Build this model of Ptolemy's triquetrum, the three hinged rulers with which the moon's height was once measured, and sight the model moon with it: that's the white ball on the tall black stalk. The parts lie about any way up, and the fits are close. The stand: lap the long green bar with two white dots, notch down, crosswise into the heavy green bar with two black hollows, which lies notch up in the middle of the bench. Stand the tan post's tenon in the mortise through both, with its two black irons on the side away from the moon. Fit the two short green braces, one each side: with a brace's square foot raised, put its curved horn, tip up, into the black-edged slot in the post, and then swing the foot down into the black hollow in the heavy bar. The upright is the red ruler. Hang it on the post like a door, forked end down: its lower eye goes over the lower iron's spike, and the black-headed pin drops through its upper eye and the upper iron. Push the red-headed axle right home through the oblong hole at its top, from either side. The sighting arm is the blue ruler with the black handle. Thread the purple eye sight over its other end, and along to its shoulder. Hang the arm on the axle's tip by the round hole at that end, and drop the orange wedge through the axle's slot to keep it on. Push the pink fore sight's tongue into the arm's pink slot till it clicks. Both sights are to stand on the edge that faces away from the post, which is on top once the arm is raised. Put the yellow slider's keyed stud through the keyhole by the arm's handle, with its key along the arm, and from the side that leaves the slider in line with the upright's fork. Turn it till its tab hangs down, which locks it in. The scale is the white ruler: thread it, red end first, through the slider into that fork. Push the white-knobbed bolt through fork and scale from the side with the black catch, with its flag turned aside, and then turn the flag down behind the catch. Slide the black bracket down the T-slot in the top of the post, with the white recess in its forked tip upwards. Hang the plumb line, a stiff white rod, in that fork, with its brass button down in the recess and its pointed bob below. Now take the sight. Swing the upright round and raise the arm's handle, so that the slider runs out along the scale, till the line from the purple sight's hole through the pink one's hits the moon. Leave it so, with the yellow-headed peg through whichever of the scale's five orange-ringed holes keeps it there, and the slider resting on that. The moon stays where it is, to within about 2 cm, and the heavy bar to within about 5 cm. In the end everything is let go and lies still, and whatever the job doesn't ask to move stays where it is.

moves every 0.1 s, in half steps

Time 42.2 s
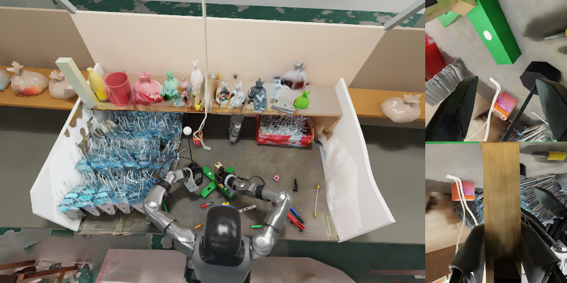C557 R506756371440550563428500431026e567709322 L484765378547574548419558490057e444718319

R498508503
R498508503
R500500500
R500500500
hold
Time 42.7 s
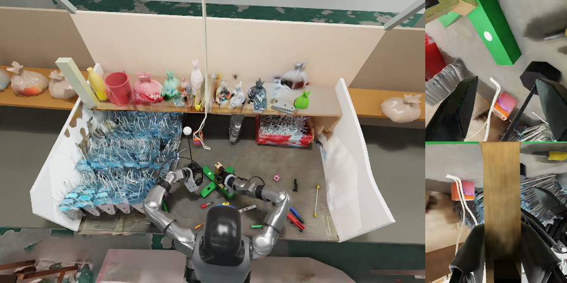C557 R506756371440549563428500431026e567709322 L484765378547574548419558490057e444718319

hold
hold
R500500500500500500522
R500500500500500500522
R498502499500500500517
R499506497
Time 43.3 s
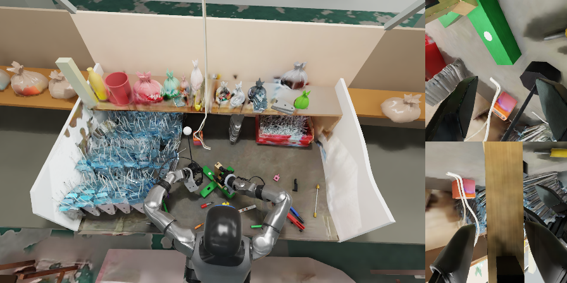C557 R506755372440548564427500431046e567709321 L484765378547574548419558490057e444718319

R499506497
R498506496
R498508496
R507502490
R514496483
R522488467
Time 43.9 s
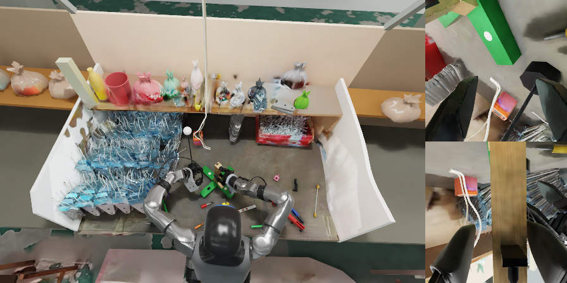C557 R508754372440547565427500432046e568708321 L484765378547574548419558490057e444718319

R528486454497496498500
R538496446492494490500
R542508439488490485500
R545526424482484469475
R548540409478478457475
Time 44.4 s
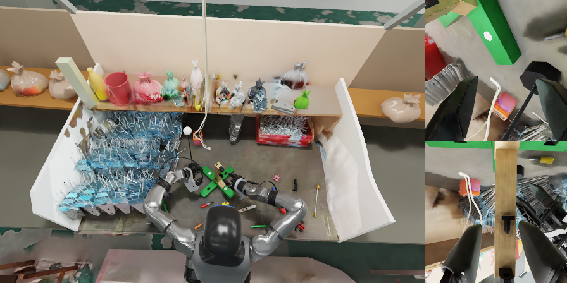C557 R518749361443554561430506429029e577701311 L484765378547574548419558490057e444718319

R546552398473472444487
R547560397468472436500
R547562397466470432500
R553562398466472432500e485478497
R556558398465472434500e479480506
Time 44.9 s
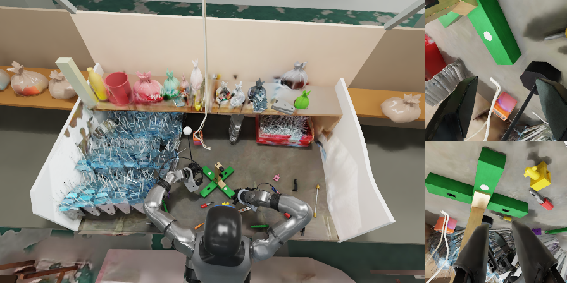C557 R527757341464585539453520414022e576692305 L484765378547574548419558490057e444718319

R556548400466470435500
R556540405468468436500
R560538405467468437500
R561532411468470440500
R561526418469472446500
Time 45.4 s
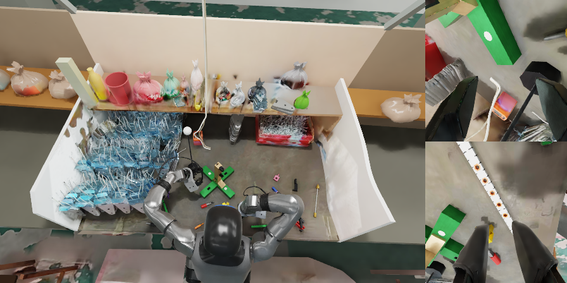C557 R537763323499599517487516402022e567686308 L484765378547574548419558490057e444718319

R556520429470476454500e466502526
R552518439473480461500e472510527
R543514449478484468500
R538510458480486472500
R531508468484492480500
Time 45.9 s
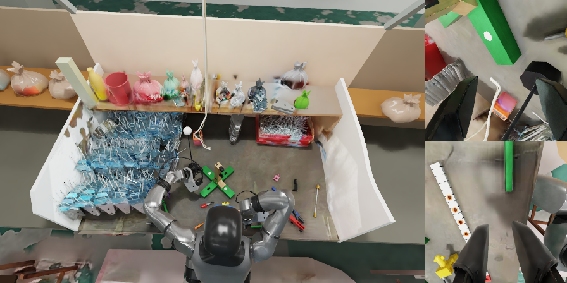C557 R544765315519598506504506400022e560686312 L484765378547574548419558490057e444718319

R525508473487494484500
R520506480489498488500
R517506482491502492500
R514506486492504494500
R514506486492504494500
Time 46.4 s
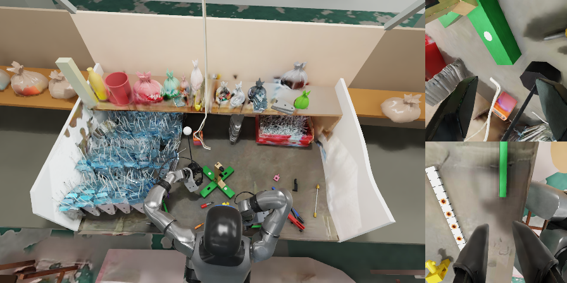C557 R545765313523597504508502400022e559686313 L484765378547574548419558490057e444718319

R513506487492502494500
R515504488494502494500
R515504488494502494500
R515504488494502494500
R514506490494502494500
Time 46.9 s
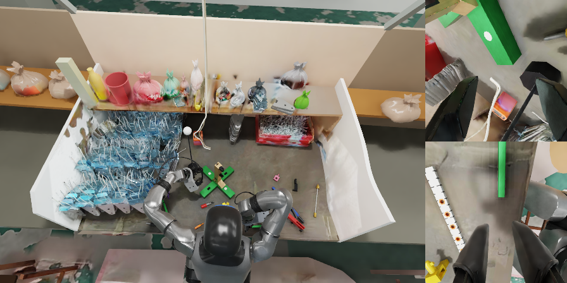C557 R545765312524597504508502400022e559686313 L484765378547574548419558490057e444718319

R514506490494502494500
R513504487492502494500
R513504487492504494500
R512506489494504494500
R514506490494502494500
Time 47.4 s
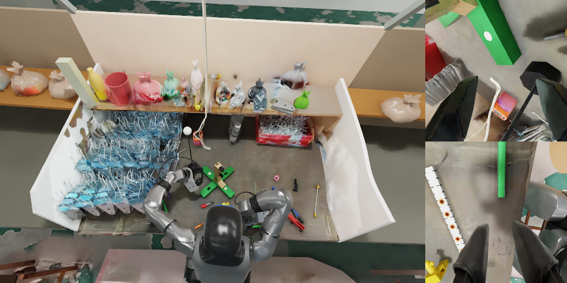C557 R545765312524597504508502400022e559686313 L484765378547574548419558490057e444718319

R514506490494504494500e504510508
R514504490493504496500
R514504490494504494500
R514504490494502494500
R513506487493502493500
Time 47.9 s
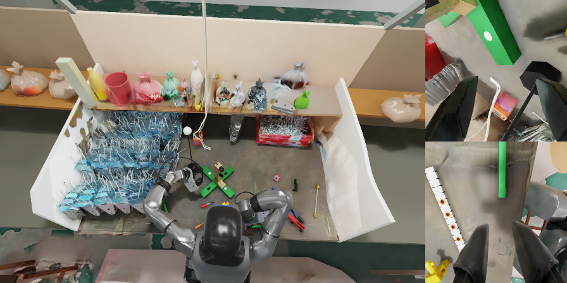C557 R545765312524597504508502400022e559687313 L484765378547574548419558490057e444718319

R513506487492502494500
R512504489493502496500
R514504490493504496500
R514504490494502494500
R514506490494502494500
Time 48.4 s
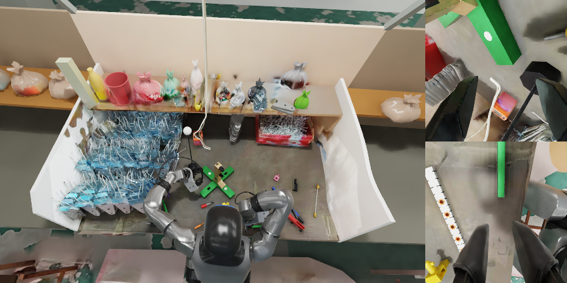C557 R545765312523597504507502400022e560687313 L484765378547574548419558490057e444718319

R514506490494502494500
R512506489493502493500
R512506489493502493500
R514504490494502494500
R514504490493504496500
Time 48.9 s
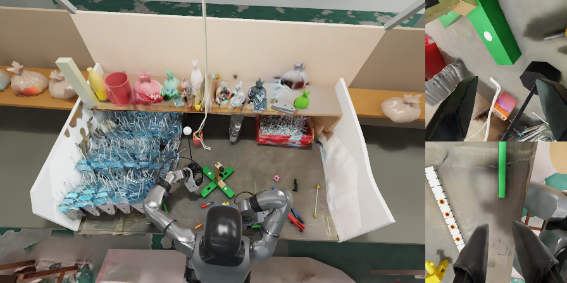C557 R545765312524597504508502400022e559687313 L484765378547574548419558490057e444718319

R514504490493504496500
R514506490494502494500
R512506489494502494500
R512506489494502494500
R513506487493502496500
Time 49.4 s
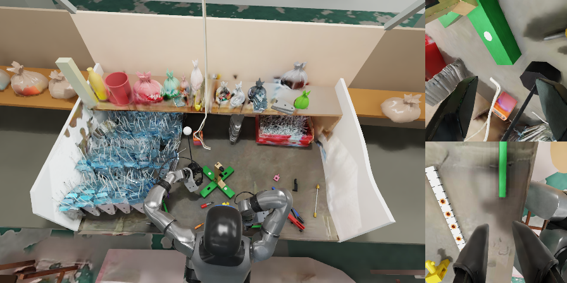C557 R545765313523597504508502400022e559687313 L484765378547574548419558490057e444718319

R515504488492502494500
R515504488493502493500
R515506488493502493500
R512506489494502494500
R512506489493504496500
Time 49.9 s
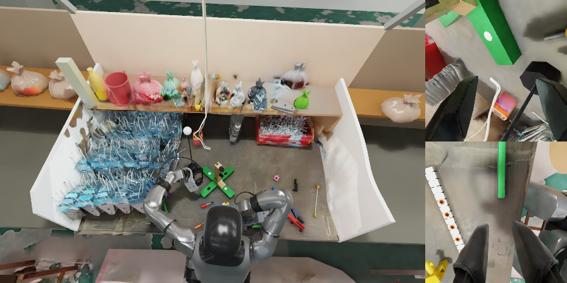C557 R545765312524597504508502400022e559687313 L484765378547574548419558490057e444718319

R512506489493504496500
R514504490493504496500
R514504490494502494500
R514506490494502494500
R515506488494502494500
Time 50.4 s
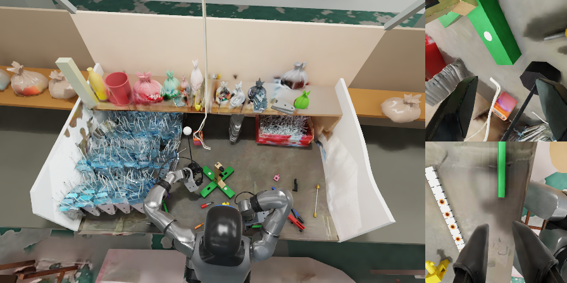C557 R545765312523597504508502400022e559687313 L484765378547574548419558490057e444718319

R514504490494502494500
R513506487493502493500
R513506487493502493500
R512504489493504496500
R514504490493504496500
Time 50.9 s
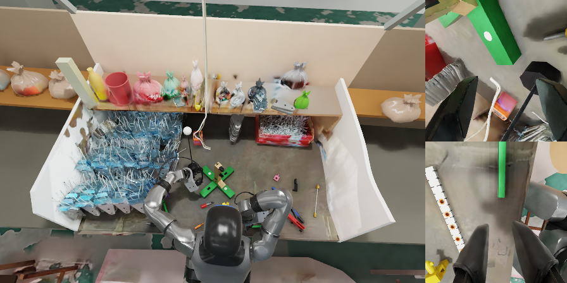C557 R545765312523597504508502400022e559687313 L484765378547574548419558490057e444718319

R514504490494504494500
R514506490494502494500
R514506490494502494500
R514504490494502494500
R512504489494502494500
R515508491492504490500
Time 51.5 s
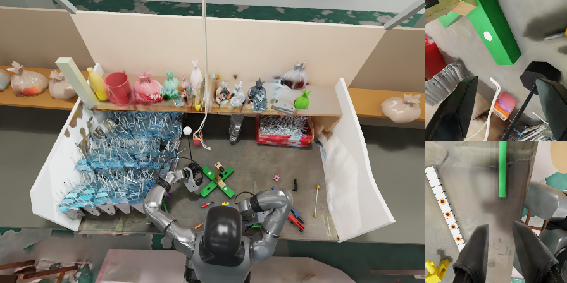C557 R545765313524597504508502400022e558687314 L484765378547574548419558490057e444718319

R520510492493506486500
R529514495492508473500
R538516497493510464500
R537514491493510464500
R536508485495508468500
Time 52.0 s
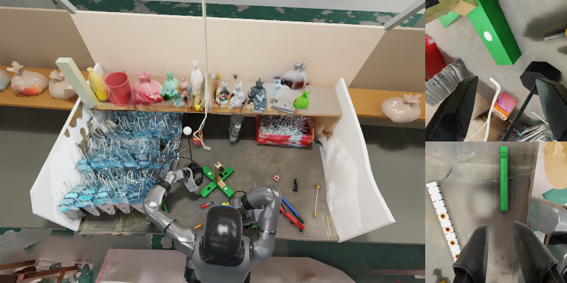C557 R548768314540592503507500400022e550688317 L484765378547574548419558490057e444718319

R534504482496504473500
R529502481497502479500
R523500484496504485500e490512508
R523500484494504487500e496512509
R520500487495504489500
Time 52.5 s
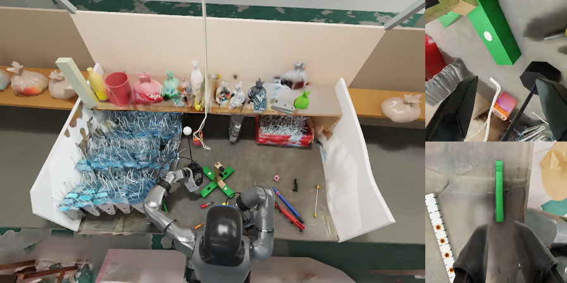C557 R550768312548588504507500400022e545689318 L484765378547574548419558490057e444718319

R518500488496502492500
R515500488496504492500
R516500487493504493500
R515500488493504493500
R515500491494502494500
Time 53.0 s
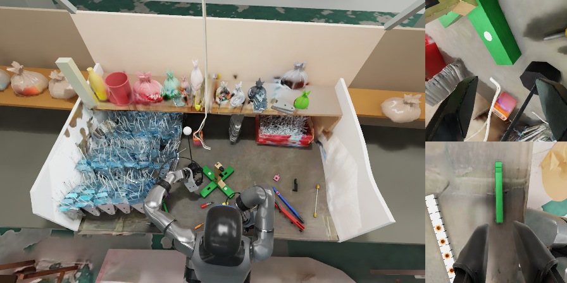C557 R550768312548588504507501400022e545689318 L484765378547574548419558490057e444718319

R515502491496502492500
R517502489496502492500
R523496498500506493500 L507500493498502496465
R528492509503510492500 L514500486497504491465
R545480534513516492500 L532500466492508480478
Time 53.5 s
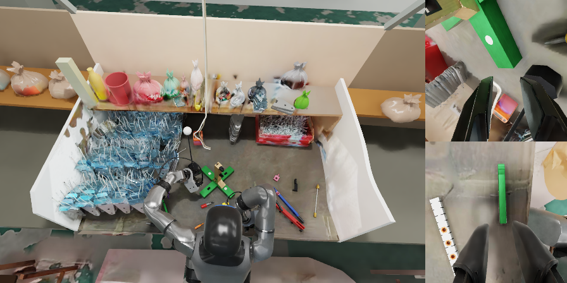C557 R552767314548588506504504400022e547688317 L485766376550574546420560490025e443719319

R559470556523522491500 L546496452487510470495
R577454582535530490500 L573492433481514456500
R591446598544534488500 L591490421476516446500
R596442604548536489500 L611488420472514441500
R597442600547536490500 L620486428468510440500
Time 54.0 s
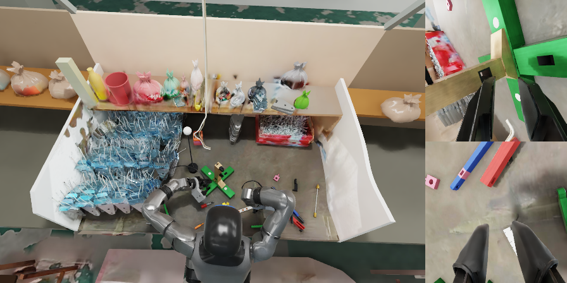C557 R563757333550584520484532407022e561685311 L500766363573561530440579487022e442721317

R587448586542532492500 L618486434460502445500
R580452575537526491500 L606490438454494450500
R565462557530522491500 L592494441445486464500e520550506
R557468545524518492500 L584500443438482474500e523550505
R542478528514514493500 L574500443436480481500
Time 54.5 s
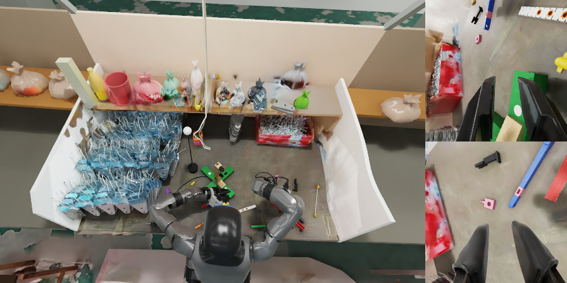C557 R578746350556575535467559426022e568686308 L526766347590541516472582450022e448733320

R532486517509510494500 L569504440434480487500
R523496505502506494500 L558512430431480492500
R517500499499504494500 L549518422430480494500
R514502497496504495500 L539520416431478495500
R514502497496504495500 L537520412433478499500
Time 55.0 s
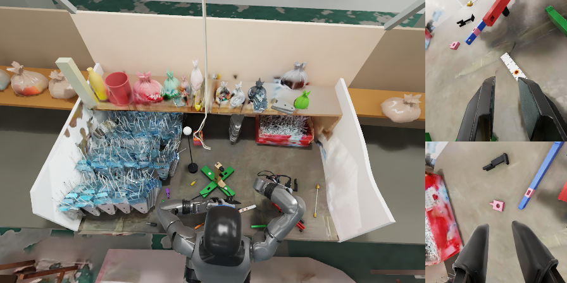C557 R579745352557574536465561429022e568686307 L538770332590541511489547412022e454742320

R514502497496504495500 L530518414440480501500
R512504496497502493500 L525516418444482501500
R513504494497502493500 L519514428451484501500
R512504493496504495500 L517510434457488503500e528546473
R511506491495504497500 L514508447467490502500
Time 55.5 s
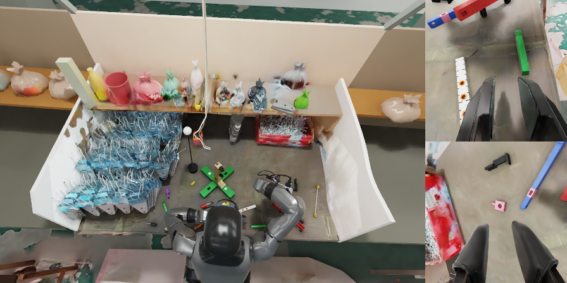C557 R580744352558573537466562429022e568686307 L543773318589545508502513401022e460751316

R512506493495504497500 L511504454473492501500
R512506493496504495500 L508500467483496501500
R512504493496502495500 L507498471486500500500
R512504493496502495500 L504496479491502499500
R512506493494502494500 L503496481494504498500
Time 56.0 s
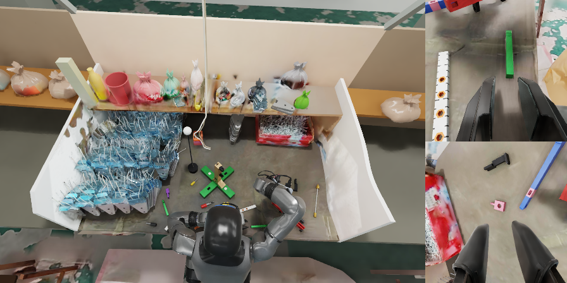C557 R580744352557574536465562430022e569686307 L544774313588548507508500400022e463755313

R512504493494502494500 L501496484
R512504493494504494500 L501496484
R513504494496504495500 L501496484
R513504494496504495500 L503496485
R513506494496504495500 L503496485
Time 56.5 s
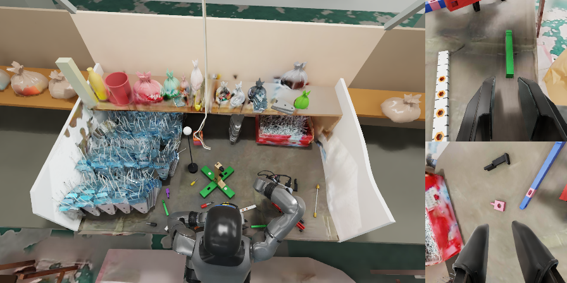C557 R580744352557573536466562429022e568686307 L544775313587548507508500400022e463755313

R513506494496504495500 L503496485
R512506493496504495500 L503496485
R512506493496502495500 L503496485
R513506492493502496500 L503496485
R512506493494502494500 L503496485
R513504494496502495500 L503496485
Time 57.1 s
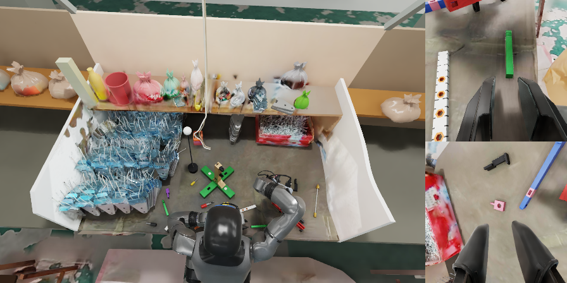C557 R580744352557573536466562429022e568686307 L544774313588548507508500400022e463755313

R512506493496504495500 L503496485
R512506493496504495500 L502496487
R512506493494504494500 L502498487
R512506493494504494500 L502498487
R513506492494504494500 L502498487
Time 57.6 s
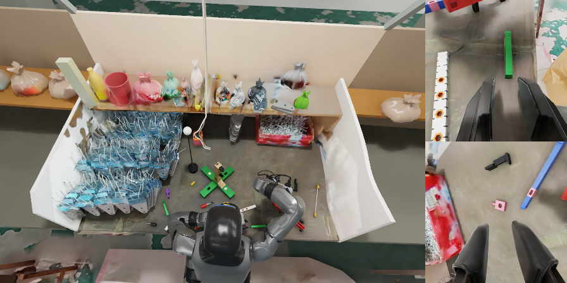C557 R580744352558573537466562430022e568686307 L544774313588548507508500400022e463755313

R513506492495504497500 L501498488
R513508492495504497500 L501498488
R512506493496502495500 L502498487
R511506495496502495500 L501498488
R512506493494502494500 L501498488
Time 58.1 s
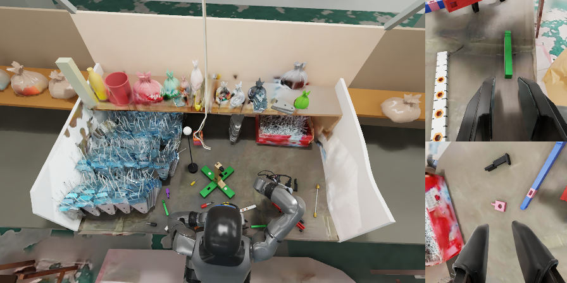C557 R580744352558573536465562430022e568686307 L544774312588548507508500400022e463755313

R512506493494502494500 L501498488
R512506493496502495500 L501498488
R512506493496502495500 L501498488
R512506493496502495500 L501498488
R511506495493502496500 L501498488
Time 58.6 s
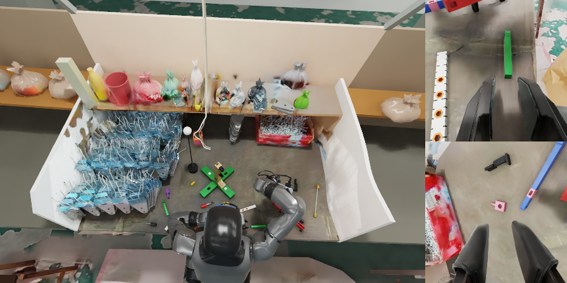C557 R580744352557573536465562429022e568686307 L544774312588547507508500400022e463755313

R512506493493504496500 L501498488
R512504496496504495500 L501498491
R513504494497504493500 L502498494
R512506493496502495500 L502498494
R511506491494504494500 L502498494
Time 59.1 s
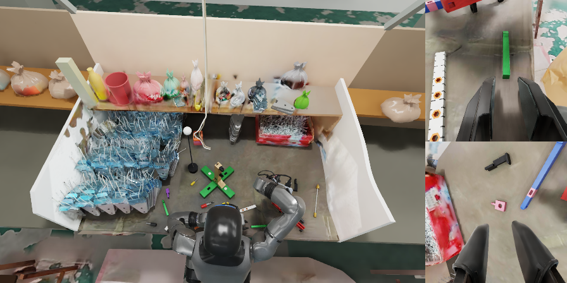C557 R580744352557573536465562430022e568686307 L544774312588547506507499400022e463755313

R513506492494502494500 L502498494
R512506493496502495500 L500498493
R512506493495504497500 L500498493
R511506495496502495500 L500498493
R511506495496502495500 L502500494
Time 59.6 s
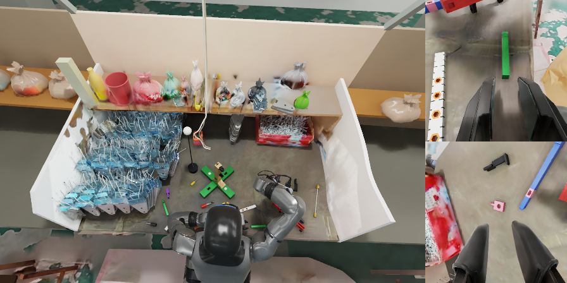C557 R580744352557573536465562429022e568686307 L544774312588547506507499400022e463755313

R511504495496502495500 L502500494
R512506493496502495500 L501500496
R512506493496502495500 L501500496
R512506493496502495500 L508504496
R511506495494504494500 L517508497
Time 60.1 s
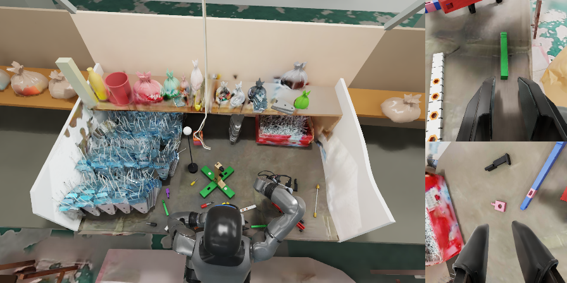C557 R580744352558573536466562429022e568686307 L545774311588547505507499400022e464756313

R511506495493504496500 L532516499
R511504495495504497500 L544524503
R511502495 L550528504
R511502495 L551530507503500499500
R511502495 L542526506
